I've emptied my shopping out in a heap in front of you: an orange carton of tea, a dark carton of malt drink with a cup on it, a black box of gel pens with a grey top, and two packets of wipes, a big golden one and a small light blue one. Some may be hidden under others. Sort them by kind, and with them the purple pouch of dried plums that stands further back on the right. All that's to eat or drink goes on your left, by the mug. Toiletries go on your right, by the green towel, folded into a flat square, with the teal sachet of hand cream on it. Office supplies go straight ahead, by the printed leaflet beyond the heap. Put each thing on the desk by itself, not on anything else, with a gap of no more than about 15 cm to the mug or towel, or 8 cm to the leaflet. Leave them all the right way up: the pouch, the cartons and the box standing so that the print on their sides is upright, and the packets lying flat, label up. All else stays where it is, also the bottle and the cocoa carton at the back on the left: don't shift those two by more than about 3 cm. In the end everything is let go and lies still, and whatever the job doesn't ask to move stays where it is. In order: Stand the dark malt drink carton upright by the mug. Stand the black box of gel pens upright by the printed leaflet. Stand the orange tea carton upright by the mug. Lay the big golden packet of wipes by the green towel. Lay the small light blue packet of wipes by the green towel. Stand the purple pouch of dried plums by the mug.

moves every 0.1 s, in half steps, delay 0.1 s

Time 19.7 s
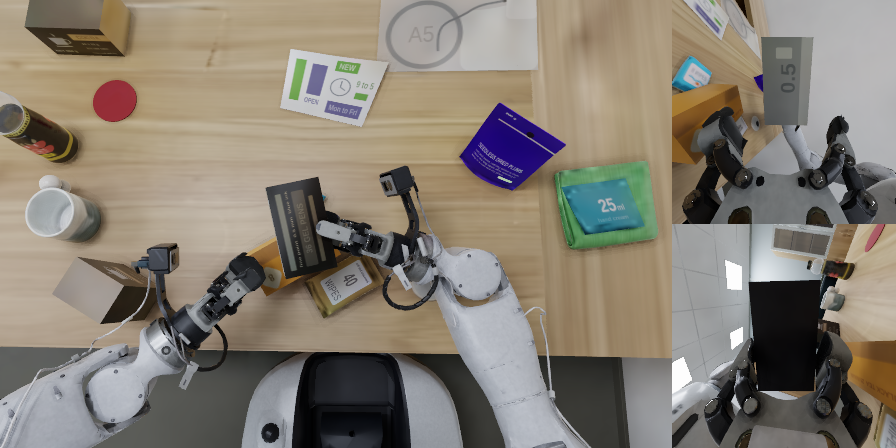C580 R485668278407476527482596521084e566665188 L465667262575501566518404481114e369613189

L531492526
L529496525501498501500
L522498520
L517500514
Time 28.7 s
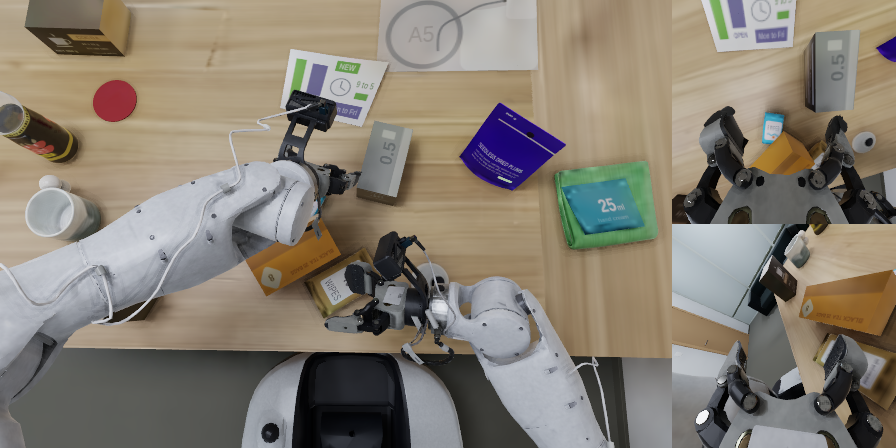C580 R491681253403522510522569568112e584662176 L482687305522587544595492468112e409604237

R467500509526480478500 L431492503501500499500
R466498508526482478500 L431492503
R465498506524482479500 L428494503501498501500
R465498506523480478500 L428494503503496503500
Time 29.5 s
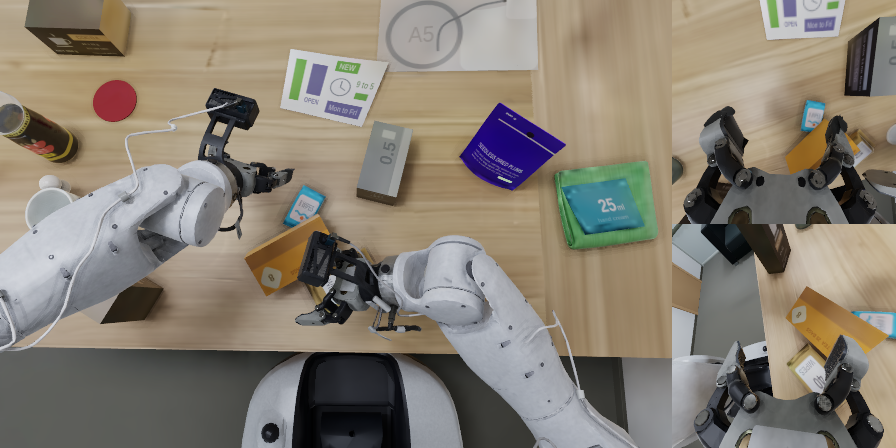C580 R478682257415553498519533593114e577661195 L454685306520586546595493471112e390601227

R470500507523482478500 L429492501504494504500
R473504504523480475500 L431488500503494506500
R473502504523480475500 L431486500503494506500
R474502505522480476500 L434484500
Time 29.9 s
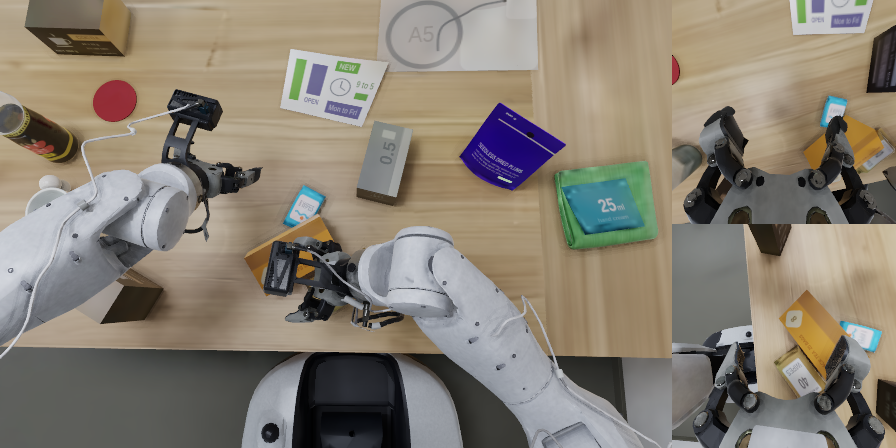C580 R473683259427568498511514598116e572658204 L440683306516586549597497474112e384599222

R479502504520482478500 L438484499e471498467
R484500501513488485500e496474540 L459488501e481504477
R484502501514486483500e498470544 L486494500
R490508507520484475500
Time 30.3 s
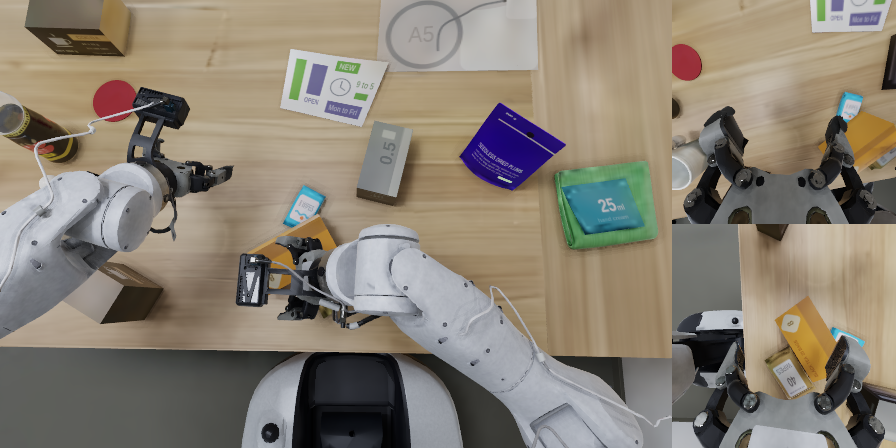C580 R469683260439579501500499600116e567654213 L431681306514586550597498475112e379598217

R484506504522480474500
R482504501522480476500
R484506504520480475500e479458548
R484506501522480474500e479450553
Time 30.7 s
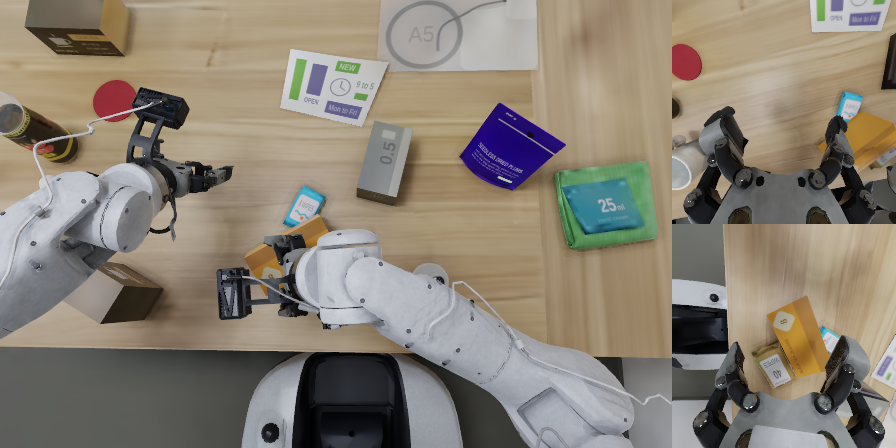C580 R466685260452588506488487598116e563649219 L431681305515586550597498475112e379599216

R490504507523480472500
R490506501522480474500
R490506501520482475500
R492508500519482476500e472448538
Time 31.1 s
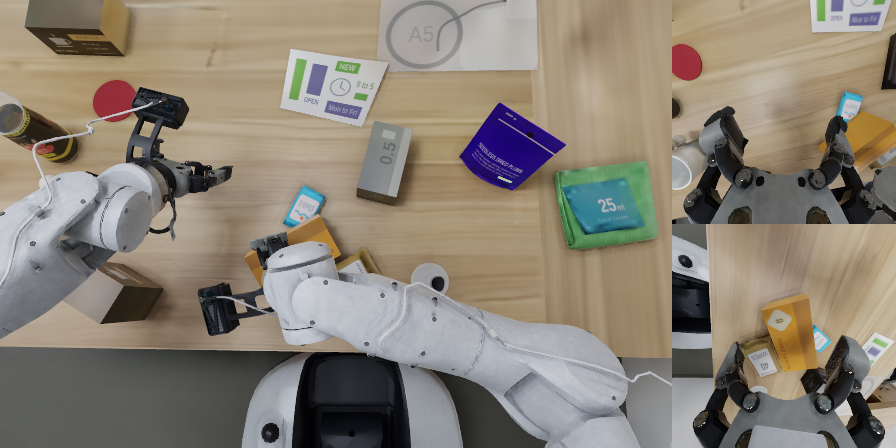C580 R464686261470594516469475592116e557640228 L431681305514586550597498475112e379599216

R492508500516482479500e475442541
R498506507517484478500
R497510503513488482500
R494512500509490486500e478464518
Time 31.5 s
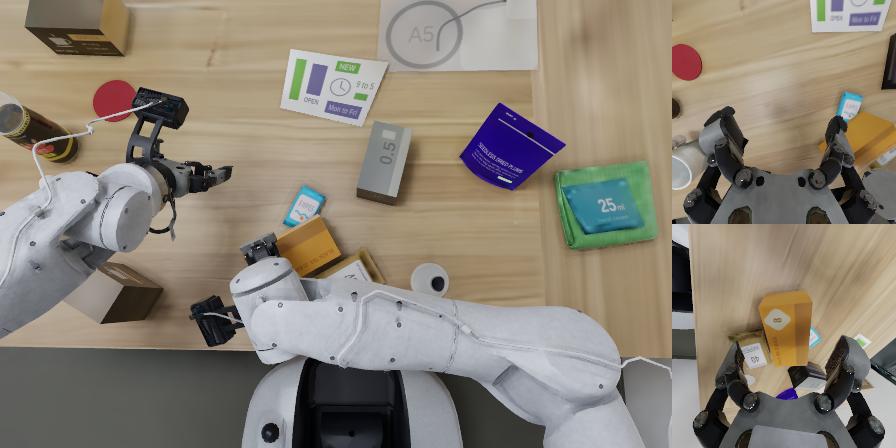C580 R463688262480595523458471586116e553633233 L431681305514586550597498475112e379599216

R497514500509492489500e483458522
R500506506507494493500
hold
hold
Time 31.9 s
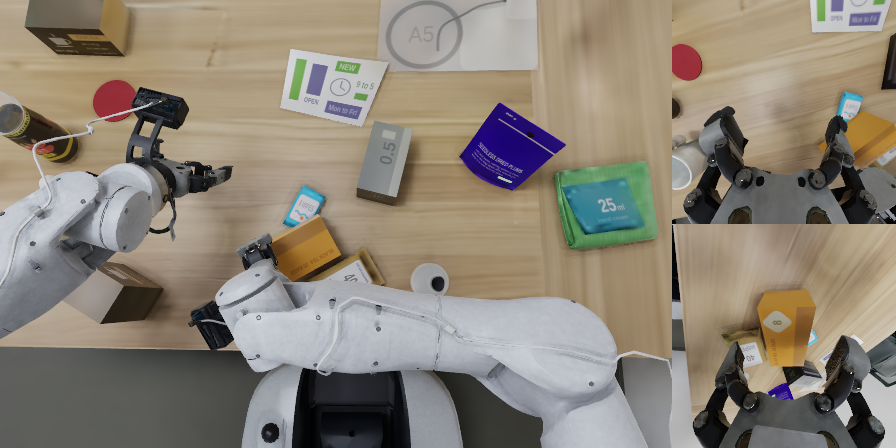C580 R463690262485595526452470582116e550628235 L431681305514586550597498475112e379599216

R497500494
R497500494
R497500497
hold
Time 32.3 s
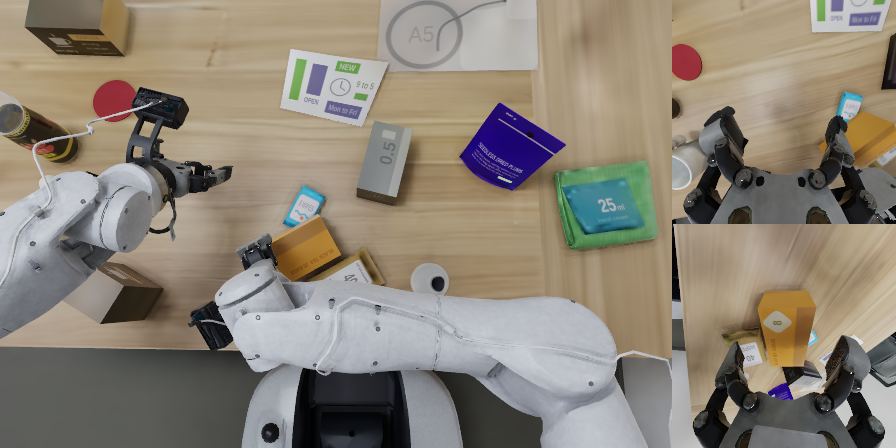C580 R462690262485595526452470582116e549628235 L431681305514586550597498475112e379599216

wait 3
R496514504
R490528507
R490540507
R490544510e480492500
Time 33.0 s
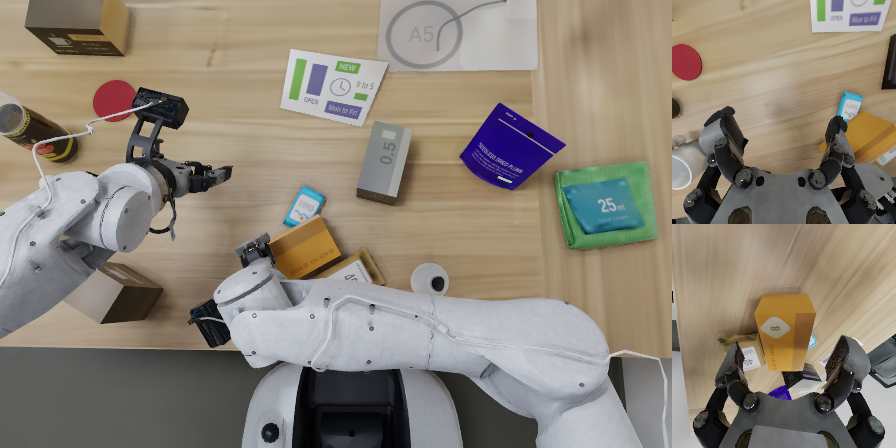C580 R461693263485595526452470582116e548628235 L431681305514586550597498475112e379599216

R494540508e482490501
R498532513
R497526508
R497522503
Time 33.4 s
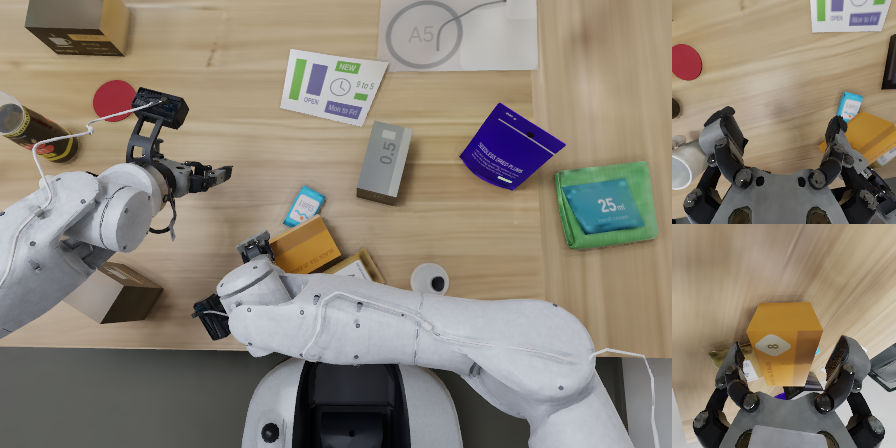C580 R460701265485595526452470582116e545628234 L431681305514586550597498475112e379599216

R497512500499500499460
R499506499499500499460
R499502499500500500460
R500502500500500500472
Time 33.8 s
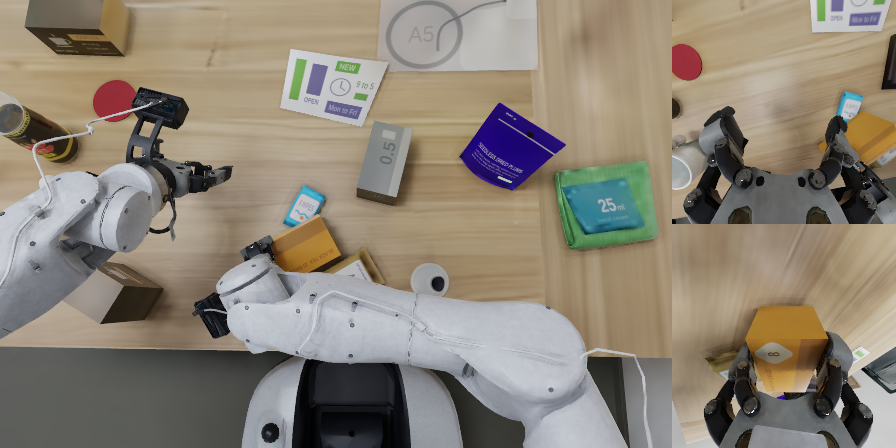C580 R459703265486596526451470582084e544629234 L431681305514586550597498475112e379599216

R500502500500500500474
R500502500500500500474
R500502500500500500474
R500486500
R500470500499502501490
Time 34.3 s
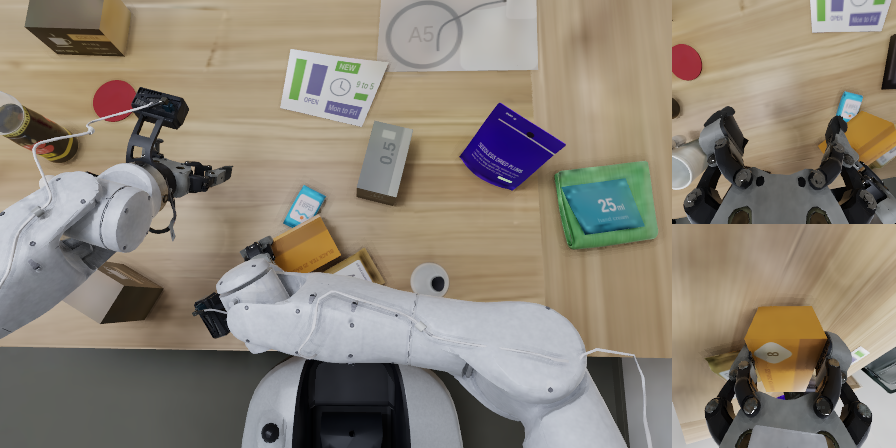C580 R459702265486596526451471582083e544628234 L431681305514586550597498475112e379599216

R499450504496504507490
R500440508496508510490
R500450511494510511490
R497462511494510511490
